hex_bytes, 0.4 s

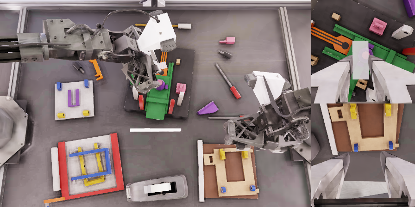R 223 631 91, -7 99 -16, 100 6 -4, 37. L 11 641 296, 50 85 17, 31 1 -95, 17. Camera 798, 1 96 30, 100 -1 0

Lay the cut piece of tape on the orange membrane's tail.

60D8468D98098B179F6718266529888288427B7F55
